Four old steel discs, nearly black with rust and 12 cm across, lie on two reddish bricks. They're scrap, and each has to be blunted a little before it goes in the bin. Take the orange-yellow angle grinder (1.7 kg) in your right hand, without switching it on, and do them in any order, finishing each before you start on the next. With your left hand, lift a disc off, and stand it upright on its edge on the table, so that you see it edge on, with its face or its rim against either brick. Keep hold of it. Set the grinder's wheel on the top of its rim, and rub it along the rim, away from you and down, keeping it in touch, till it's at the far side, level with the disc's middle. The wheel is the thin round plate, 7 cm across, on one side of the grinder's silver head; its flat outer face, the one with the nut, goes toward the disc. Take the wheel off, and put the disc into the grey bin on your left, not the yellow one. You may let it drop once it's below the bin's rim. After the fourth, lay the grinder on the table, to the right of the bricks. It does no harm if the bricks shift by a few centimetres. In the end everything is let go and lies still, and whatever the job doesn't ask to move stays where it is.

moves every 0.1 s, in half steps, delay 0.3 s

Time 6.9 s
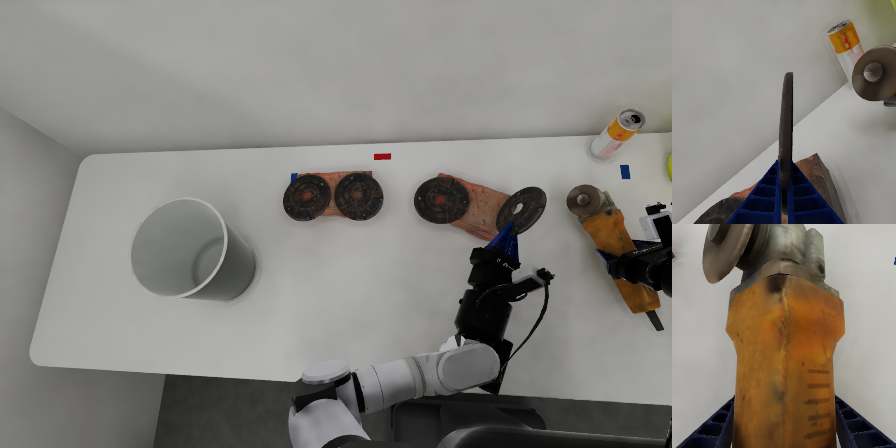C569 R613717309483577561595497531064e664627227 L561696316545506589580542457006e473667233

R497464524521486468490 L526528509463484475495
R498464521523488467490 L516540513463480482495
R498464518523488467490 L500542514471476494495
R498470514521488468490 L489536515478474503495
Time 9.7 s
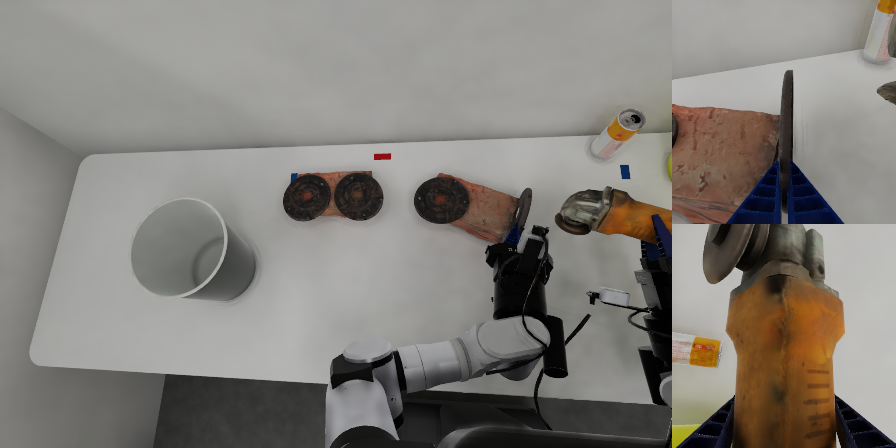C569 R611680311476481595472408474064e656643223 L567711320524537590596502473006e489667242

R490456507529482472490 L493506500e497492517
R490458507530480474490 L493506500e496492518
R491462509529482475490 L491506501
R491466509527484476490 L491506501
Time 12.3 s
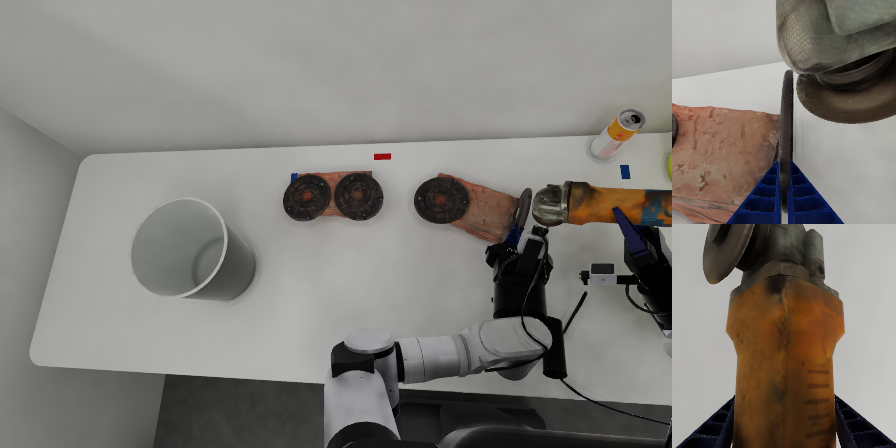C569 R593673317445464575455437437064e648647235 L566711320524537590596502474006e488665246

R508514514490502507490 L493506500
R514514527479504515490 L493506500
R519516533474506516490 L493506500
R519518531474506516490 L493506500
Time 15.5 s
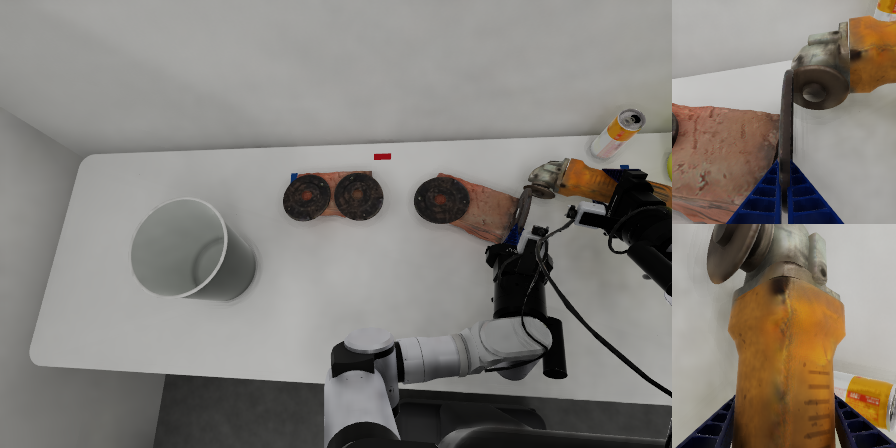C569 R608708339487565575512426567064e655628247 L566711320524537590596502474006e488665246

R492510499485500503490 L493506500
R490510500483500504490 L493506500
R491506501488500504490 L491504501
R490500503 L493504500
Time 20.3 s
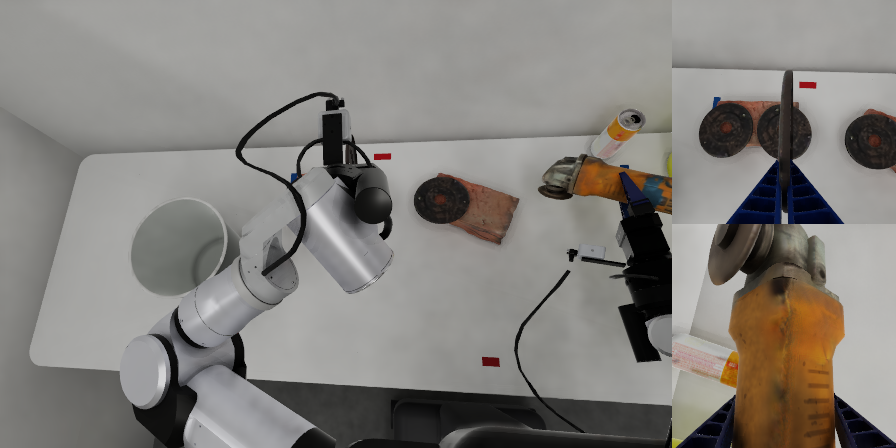C569 R608688332487510599464407504064e654639236 L479649328496578563600504502006e434615251

R498476470526486489490 L372472485486484512495
R501474470526486489490 L377484479484484509495
R501474470526486489490 L375486476484482509495
R500474468527484490490 L376502470483482507495e495448462
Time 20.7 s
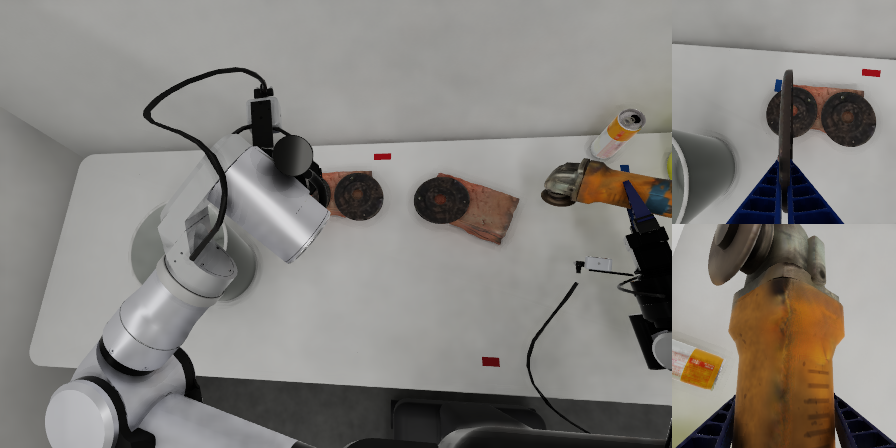C569 R606683327476493597456412483064e654641234 L453642325482583552598514512006e428600242

R500474466527484490490 L378512466483482507495e497452465
R501474467525486490490 L380532462483484504495
R502472469526486491490 L389546461484484502495
R502472472524486493490 L396566461484484502495
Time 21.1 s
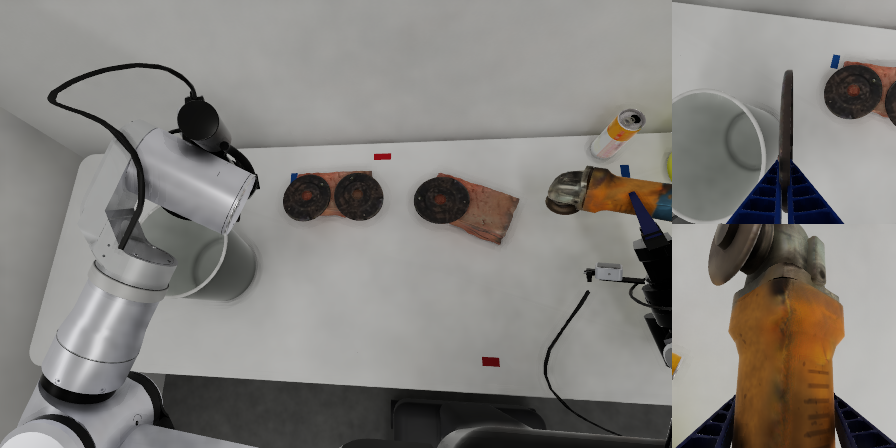C569 R606679322463479590452421462064e654641234 L428641318471588538595522521006e426592235

R503472473521486495490 L407578466486486500495
R504474478518488497490 L421598465484486499495
R503478480515492497490 L430602471488488496495
R503480483513494498490 L447610477490490497495
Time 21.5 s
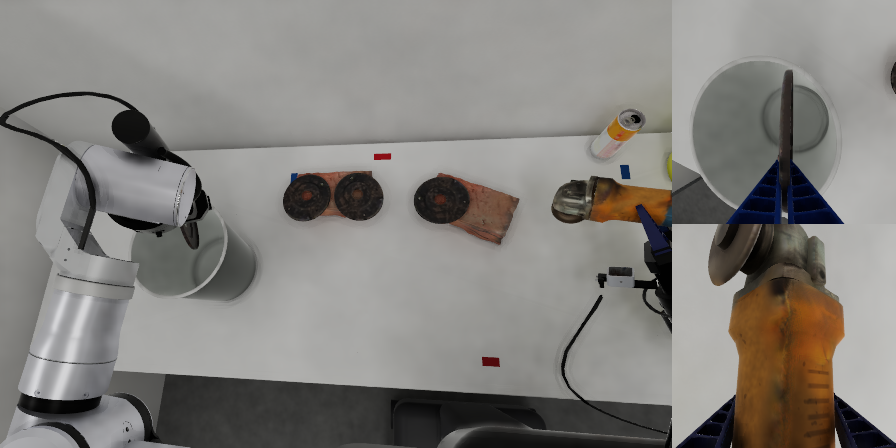C569 R605674316450469581451433444064e653642234 L403655309466592522592527529006e426593233

R501482484510494500490 L452614480492490499495
R503486490507498503490 L469608488495492496495
R503488493505498504490 L477594492497492500495
R504490495503500505490 L484572499
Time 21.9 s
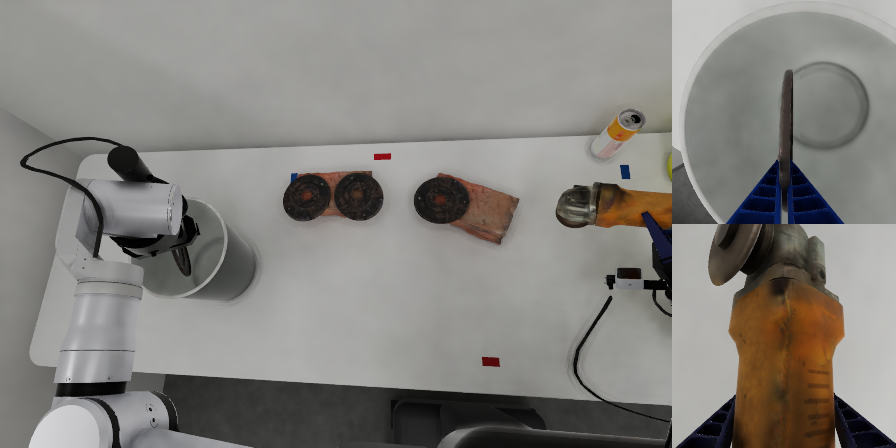C569 R606672313444466575452440437064e653642235 L390677303466594511590528534006e426604235

R501490494503500505490 L491558501499498498495
R501490494503500505490 L495530503500500500533
R503490493 L499510506501500502533
R502494496 L502500506503502500524
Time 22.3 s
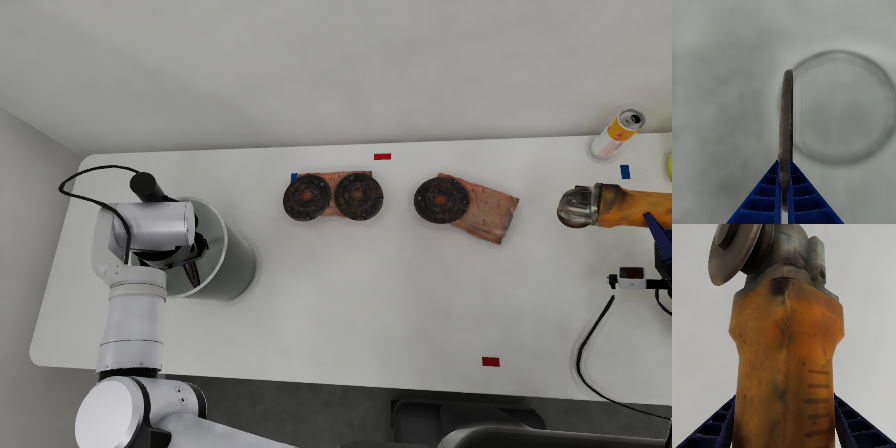C569 R606672313443465575452440436064e653642235 L387693301467594507588528537006e427614237

R500496497 L503502505502502499506
Re502504489 L501500504
Re502504489 L501500504
R503502500
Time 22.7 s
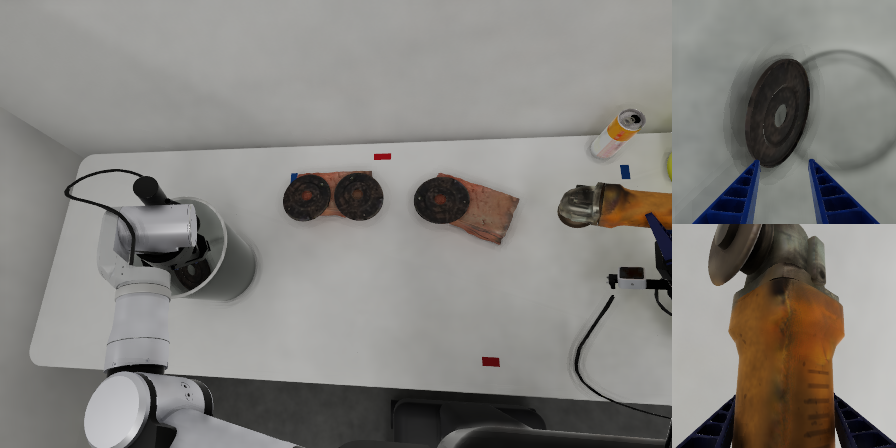C569 R606671313444463574453440435064e652642235 L386695301467594508588528537038e428615238

hold
hold
hold
hold
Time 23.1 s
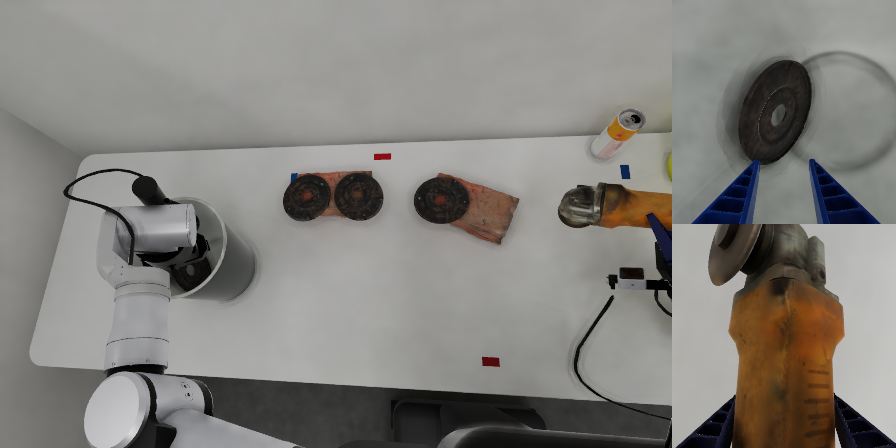C569 R606670312444463574453440435064e653643234 L386695302467594508588528537038e428615238

hold
hold
L510474500498506504500
L517450500496510508500
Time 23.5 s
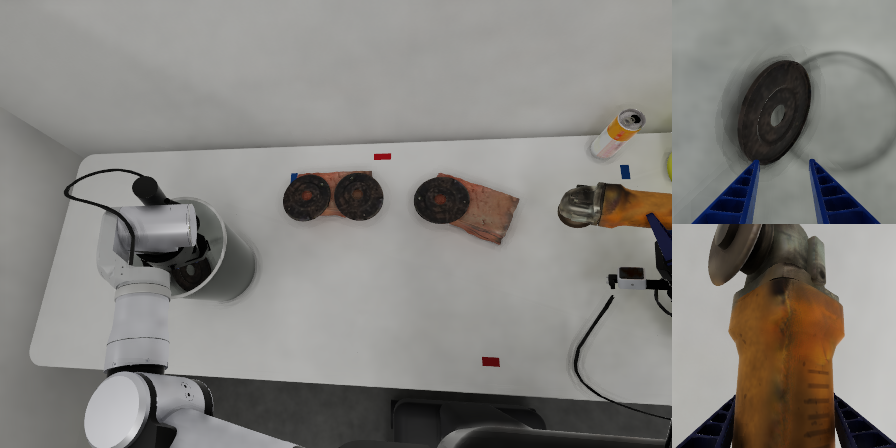C569 R606670312444463574453440435064e653643234 L387695302467594508588528537038e427615238

L529420506496518512500
L540410508496524515500
L558402520497530520500
L573402527499536523500
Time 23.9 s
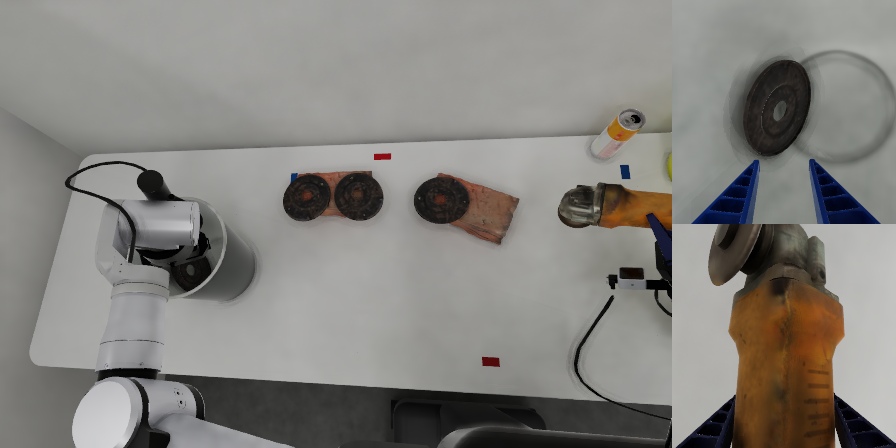C569 R606670312444463574453440435064e653643234 L390686302463592509589533530038e426609236

L588416541505542524500
L596432545506544525500
L606464542509544526500
L609486543512546524500
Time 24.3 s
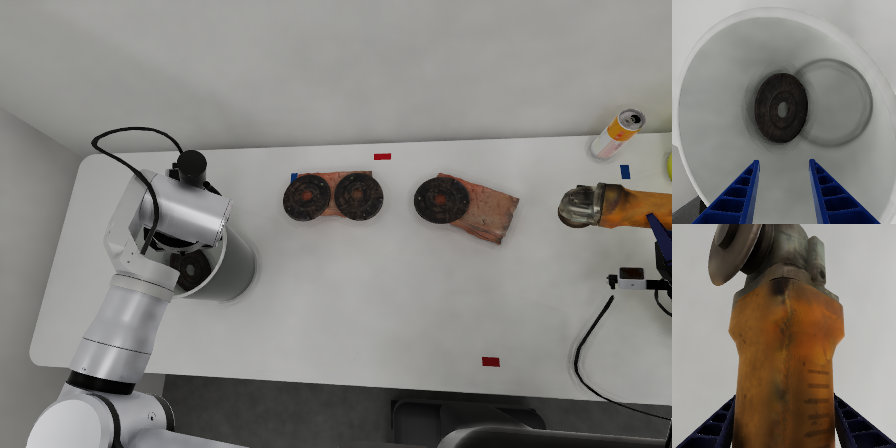C569 R606670312444463574453440435064e653643234 L404666308452586520588547509038e425600235

L615514531511546519500
L616524528514546520500
L619544519513546518500
L620554513513546518500
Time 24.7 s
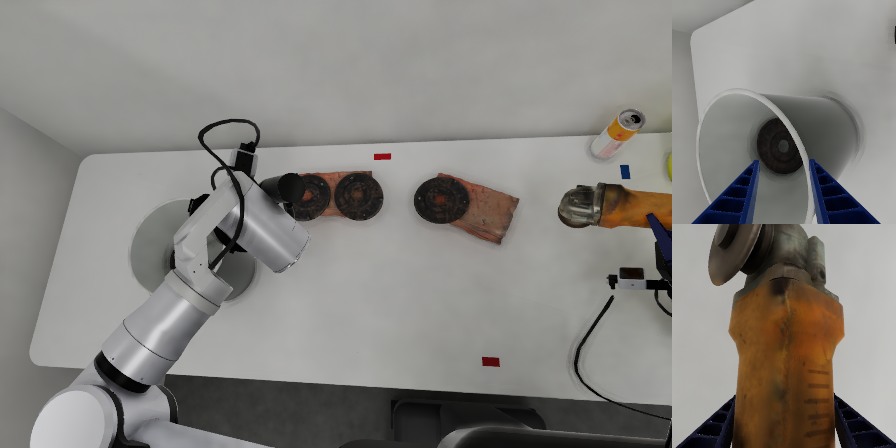C569 R606670312444463574453440435064e653643234 L422662316448575540579561489038e426602237

L618564504513544515500
L618570500512544514500
L613574493510542515500
L612576489510542515500
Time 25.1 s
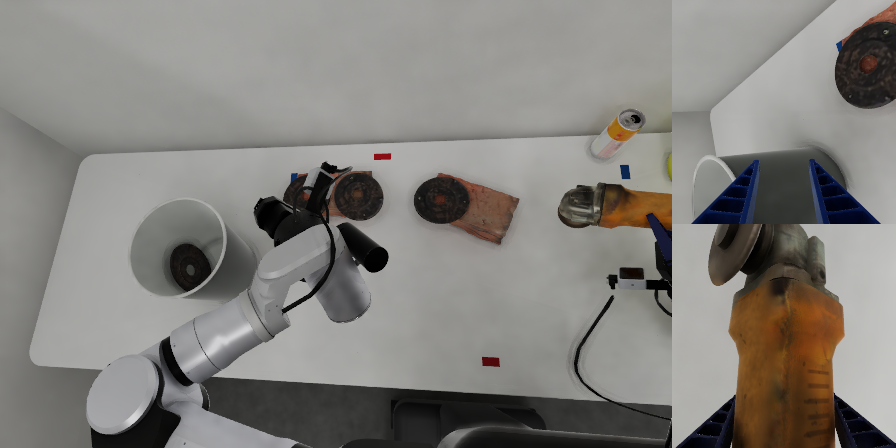C569 R606670312444463574453440435064e653643234 L449671322457560567560575472038e430618240

L612580485510542515500
L607580481510540515500
L605580479510540515500
L605578479512540516500
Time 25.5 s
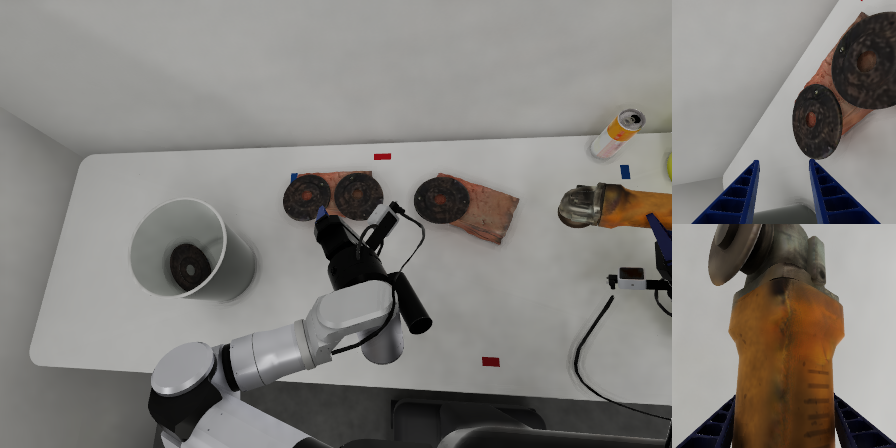C569 R606670312444463574453440435064e653643234 L471682322472549583544583465038e435632241

L605576479513542518500e539560475
L605576479514544517500e541554475
L595572482514542517500
L591566487516542518500
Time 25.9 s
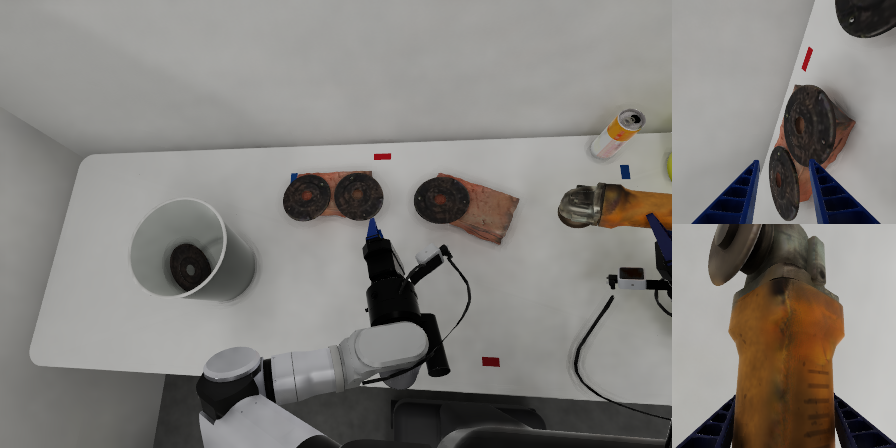C569 R606670312444463574453440435064e653643234 L494696319495538592524590464038e443645238

L570546499514536517500
L552536507513530515500
L529520514513520511500
L517516510509514509500
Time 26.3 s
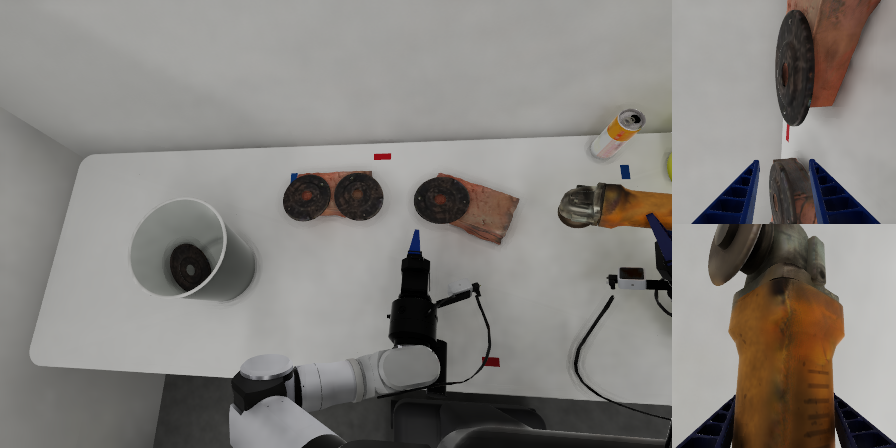C569 R606670312444463574453440435064e653643234 L515709316520528594503596471038e450654236

L506508508503508505500
L500504503
L498500501
hold
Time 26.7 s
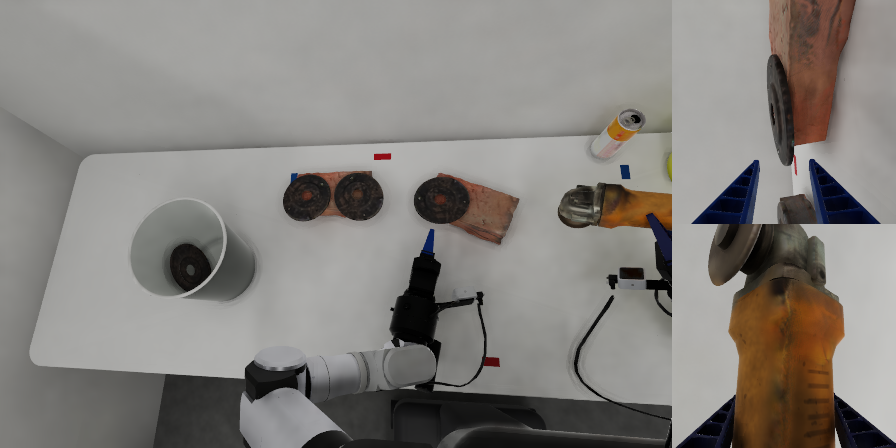C569 R606670312444463574453440435064e653643234 L522713318532522592493597479038e454655239

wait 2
L502504516
L506508530
L513510542
L514510547
L511508544
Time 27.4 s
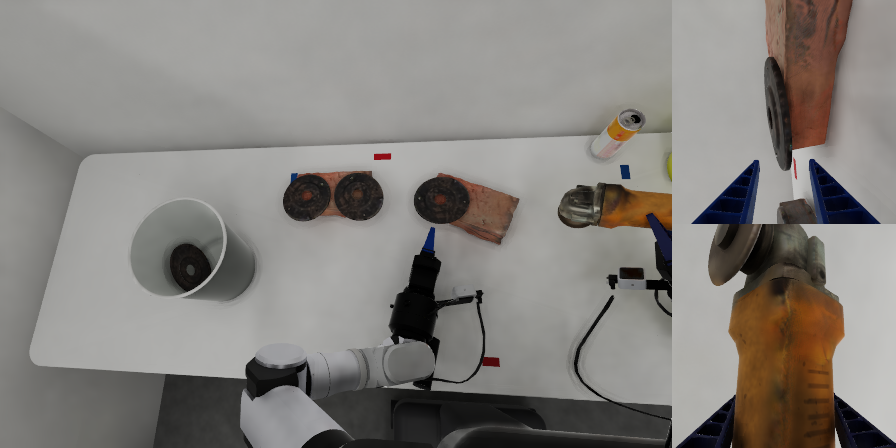C569 R606670312444463574453440435064e653643234 L522714320533523592492597478038e455655241

L508508539
L507506527
L505502521
L503502510500498500462
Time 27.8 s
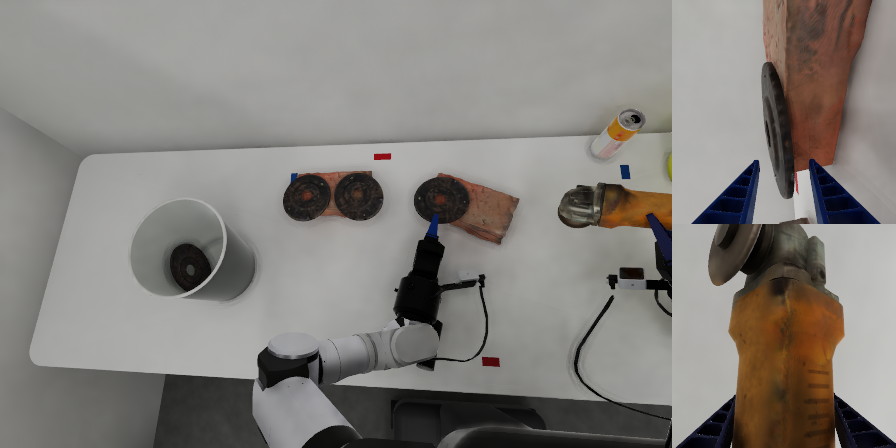C569 R606670312444463574453440435064e653643234 L525716328533523592492597478038e459656244

L500500507502498499462
L500500503502500499476
L498504501498500501488
L497506500498500501488
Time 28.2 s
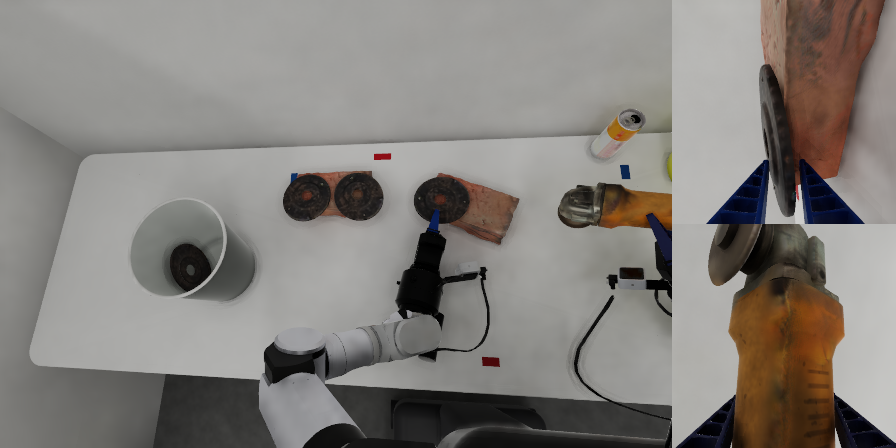C569 R606670312444463574453440435064e653643234 L526716331532522592493598480014e461657246

L497506500498500501488
L497506500
L499506498
L499506498
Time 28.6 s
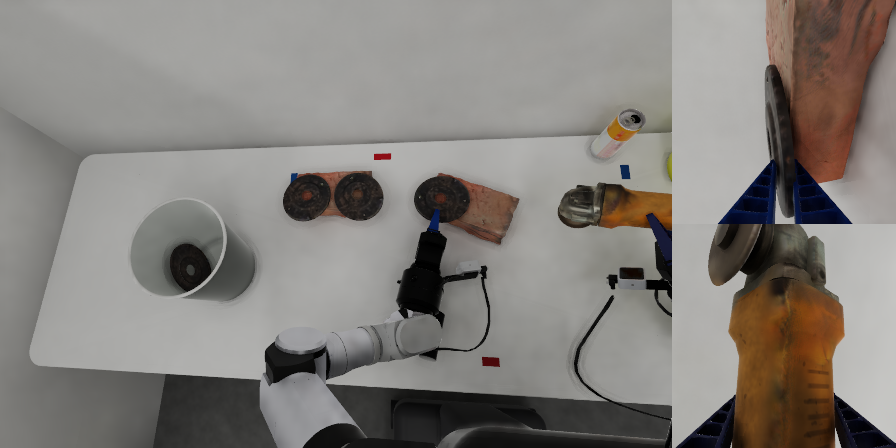C569 R606670312444463574453440435064e653643234 L526716331532522592492598480013e461657246

L499506498
L494490499501496494490
L492474499504490488490
L490462497507486478489
L491462494505484472492
L503466493501486463495
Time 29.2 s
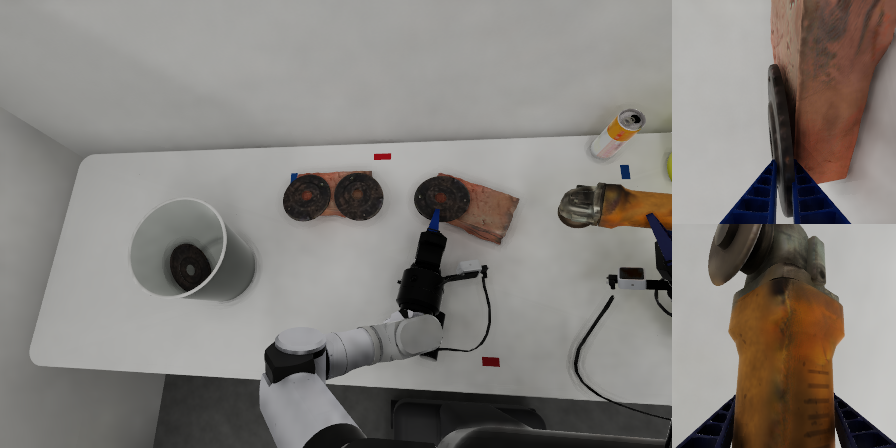C569 R606670312444463574453440435064e653643234 L526713332530519593497598481009e461657245

L514460500499488454495
L529468496494494453495
L540474494491498453495
L555478488488502452495
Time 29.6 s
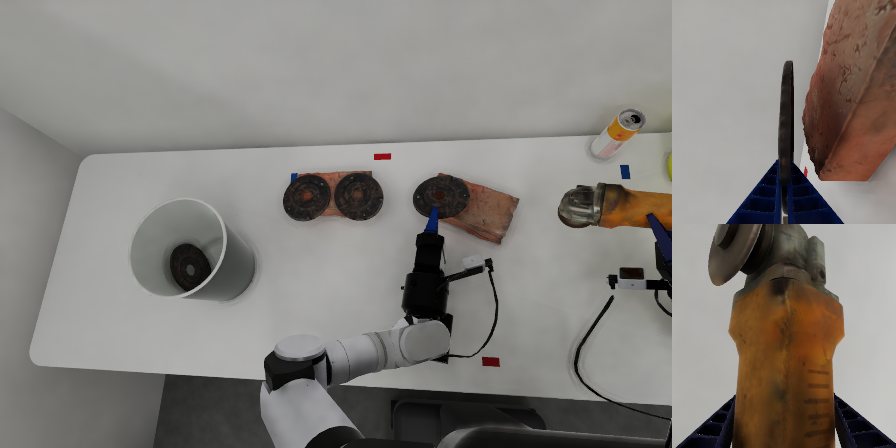C569 R606670312444463574453440435064e653643234 L526706331525511596524595483006e462659243

L561478486485504454495e511512485
L569476480483506456495e513512484
L571474479482506454495
L576474476480508455495
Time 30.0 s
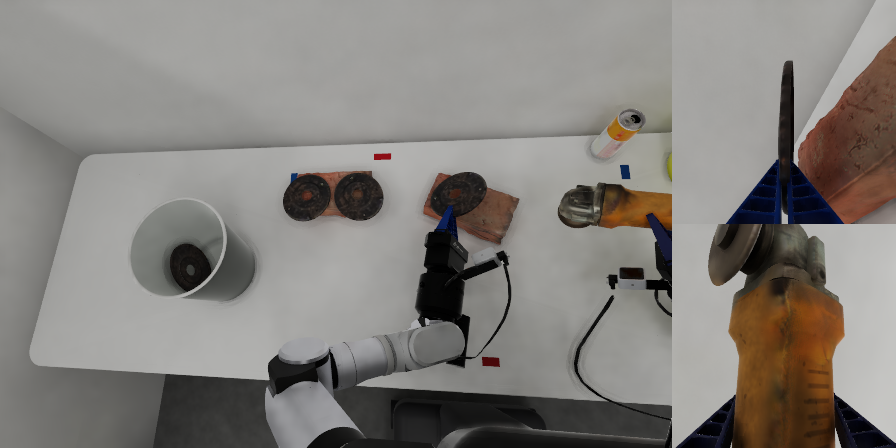C569 R606670312444463574453440435064e653643234 L536702328529511595554580474006e464660242

L578472474479508456495
L579474476477506457495
L577478477475504459495
Re500504490 L569492480474498460495e544522479
